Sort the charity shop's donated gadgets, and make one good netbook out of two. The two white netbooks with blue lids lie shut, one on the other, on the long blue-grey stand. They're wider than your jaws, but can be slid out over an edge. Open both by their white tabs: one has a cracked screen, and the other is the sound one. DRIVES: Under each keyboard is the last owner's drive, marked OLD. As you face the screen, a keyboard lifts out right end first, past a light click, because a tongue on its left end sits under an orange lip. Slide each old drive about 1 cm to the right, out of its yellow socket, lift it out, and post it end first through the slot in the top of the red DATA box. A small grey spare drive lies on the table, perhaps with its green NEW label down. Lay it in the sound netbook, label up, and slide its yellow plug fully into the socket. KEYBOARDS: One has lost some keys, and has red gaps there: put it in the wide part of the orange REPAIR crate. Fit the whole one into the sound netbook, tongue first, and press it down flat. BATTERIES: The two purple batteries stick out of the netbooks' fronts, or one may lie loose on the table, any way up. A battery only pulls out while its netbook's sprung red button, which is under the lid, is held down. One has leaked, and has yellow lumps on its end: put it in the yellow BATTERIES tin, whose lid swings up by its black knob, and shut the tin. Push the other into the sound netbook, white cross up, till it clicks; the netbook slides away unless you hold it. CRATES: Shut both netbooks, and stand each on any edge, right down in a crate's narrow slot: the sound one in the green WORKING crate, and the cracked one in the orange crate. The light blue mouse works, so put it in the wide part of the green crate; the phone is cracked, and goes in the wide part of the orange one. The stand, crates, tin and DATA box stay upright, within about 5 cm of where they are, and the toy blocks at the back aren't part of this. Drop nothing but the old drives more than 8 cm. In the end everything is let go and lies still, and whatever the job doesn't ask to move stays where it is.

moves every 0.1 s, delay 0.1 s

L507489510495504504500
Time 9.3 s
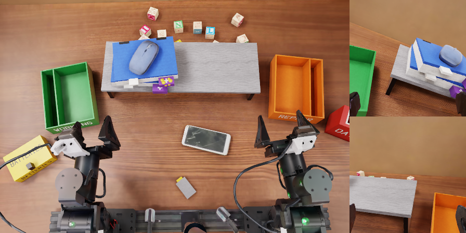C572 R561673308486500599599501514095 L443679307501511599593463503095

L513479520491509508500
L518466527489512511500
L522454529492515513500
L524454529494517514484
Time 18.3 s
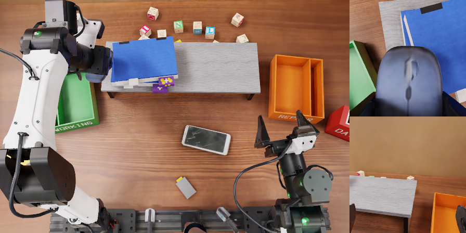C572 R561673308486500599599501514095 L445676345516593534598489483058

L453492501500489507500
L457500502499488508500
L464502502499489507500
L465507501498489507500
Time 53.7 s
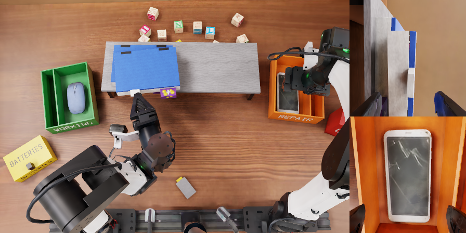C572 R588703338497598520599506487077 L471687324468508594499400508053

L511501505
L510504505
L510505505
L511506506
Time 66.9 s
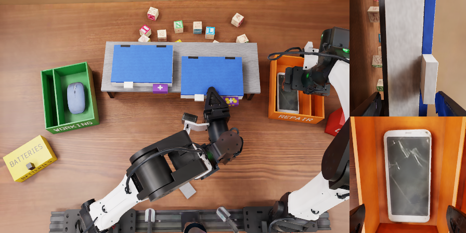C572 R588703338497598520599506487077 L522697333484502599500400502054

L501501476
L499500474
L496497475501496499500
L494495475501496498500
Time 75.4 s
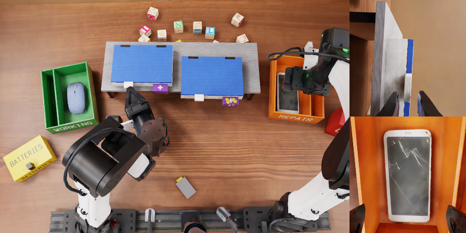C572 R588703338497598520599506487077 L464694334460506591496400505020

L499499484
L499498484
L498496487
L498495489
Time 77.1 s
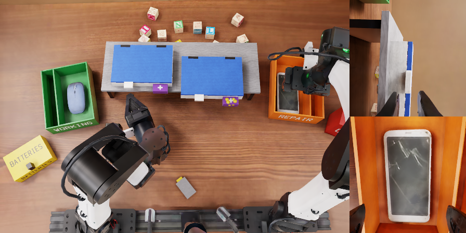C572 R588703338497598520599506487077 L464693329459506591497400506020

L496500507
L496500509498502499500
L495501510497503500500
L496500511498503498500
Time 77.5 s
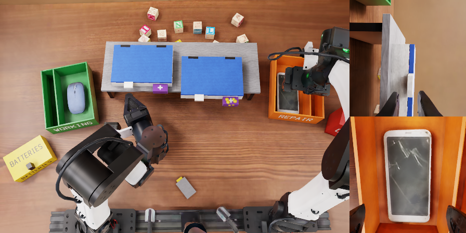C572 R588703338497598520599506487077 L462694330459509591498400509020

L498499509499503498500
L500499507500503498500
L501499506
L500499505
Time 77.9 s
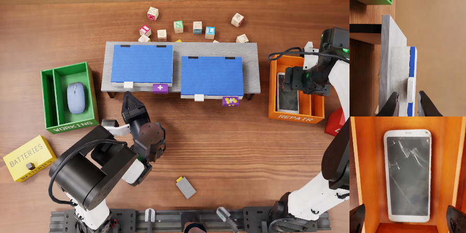C572 R588703338497598520599506487077 L462694331461511591498401510020

L500500505
L499499505
L500499504
L501499503
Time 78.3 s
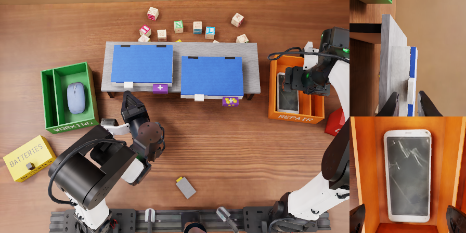C572 R588703338497598520599506487077 L461694331461511592497401511020

L502499502
L501499502
L501499502
L500499501
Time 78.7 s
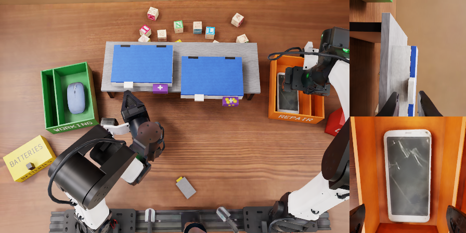C572 R588703338497598520599506487077 L462694332462511592497401511020

L500499501
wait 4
L500500500500499500495
L500500500500499500495
L500501500500500500494
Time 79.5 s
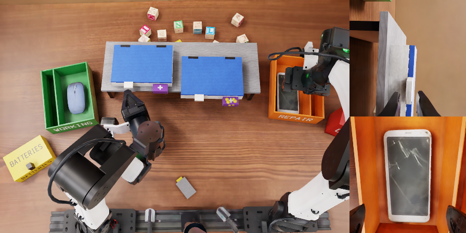C572 R588703338497598520599506487077 L462694332462511592497401510017

L500501499499500501494
L500502499499500501495
L500502499499500501495
L500501499499500501495
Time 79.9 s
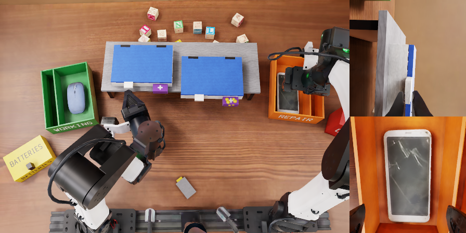C572 R588703338497598520599506487077 L462693332462510592496401510007

L500502499499500501495
hold
hold
hold
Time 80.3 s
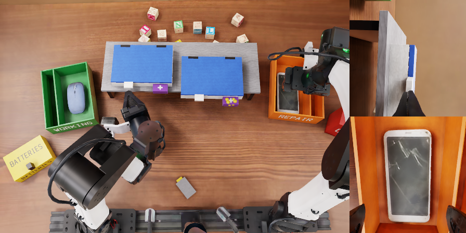C572 R588703338497598520599506487077 L462694332462511592497401510000

L500500493500500500507
L500500487
L498500483
L497499482
L496498484
L496497488
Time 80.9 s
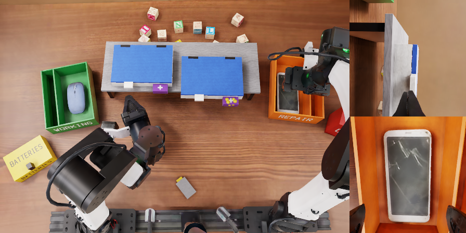C572 R588703338497598520599506487077 L462695329463512592498401512000

L497496489
L497496488
L497498487
L496498487
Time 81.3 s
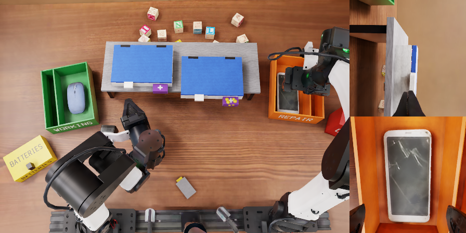C572 R588703338497598520599506487077 L462694326463511592498401511000

L496498489
L497498492
L497498494
L497499495
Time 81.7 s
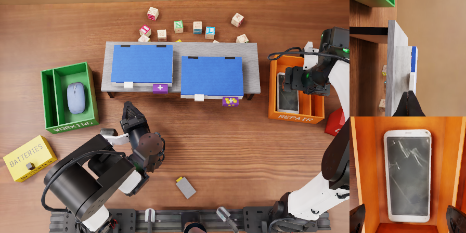C572 R588703338497598520599506487077 L462694324462511592498401511000

L497499495
L497499495
L498498497
L499498498
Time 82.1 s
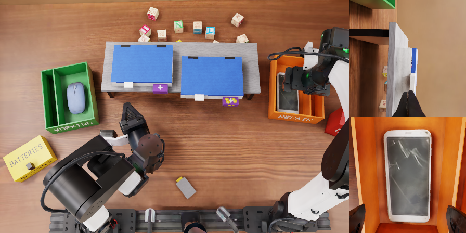C572 R588703338497598520599506487077 L461694323462511592497401511000

hold
hold
hold
hold
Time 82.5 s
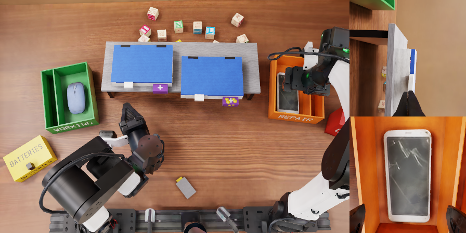C572 R588703338497598520599506487077 L461693323461511592497401510000

L502500507500500500520
L504500514500500500520
L506500519501500500511
L507502522
L505505520499501503500
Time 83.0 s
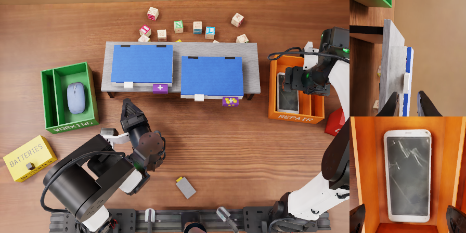C572 R588703338497598520599506487077 L462692325461509591495400508019

L504504515498501503500
L504505514498501503500
L504505514498501503500
L504506515498501503500
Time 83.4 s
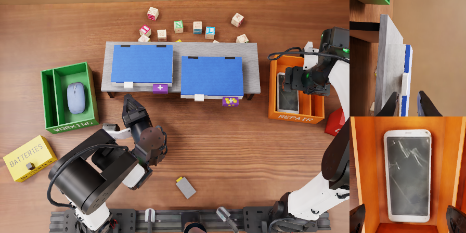C572 R588703338497598520599506487077 L462692328460508591495400507020

L505505516498501502500
L505505515498501502500
L504505513498502502500
L502507509497502503500
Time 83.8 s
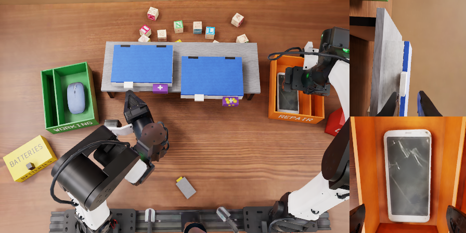C572 R588703338497598520599506487077 L463692331459508591495400506020

L502507508497502503500
L502506508497501503500
L502506507497501503500
L502505506
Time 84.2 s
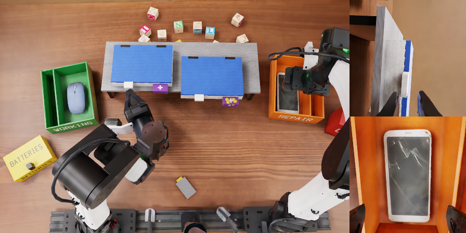C572 R588703338497598520599506487077 L464693332460509591496400508020

L501503503
L500502502
hold
hold
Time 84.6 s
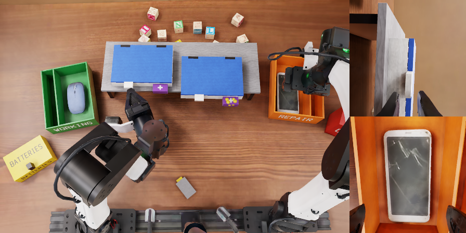C572 R588703338497598520599506487077 L464694333461509591497400509020

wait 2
L498500504
L497501507
L497501508
L498501508
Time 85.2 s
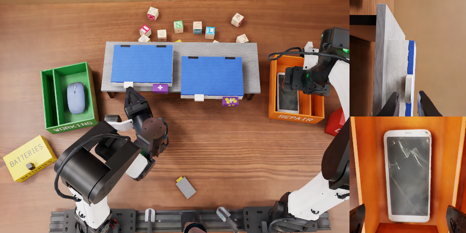C572 R588703338497598520599506487077 L463694335460510591497400509020

L498500508
L499500508
L499500506
L500499504
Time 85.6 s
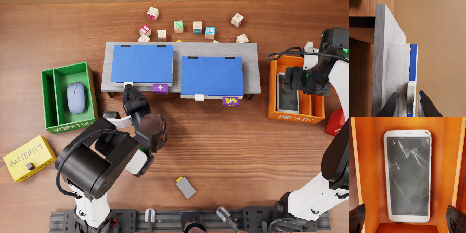C572 R588703338497598520599506487077 L462695337460510591498401510020

L501498502
L501498501
L501498501
hold
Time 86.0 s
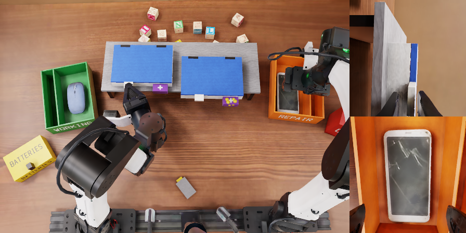C572 R588703338497598520599506487077 L462695338460510591498401510020

hold
L500498500501500499495
L500499500501500500495
L500499500501500500494
L500501499500500500494
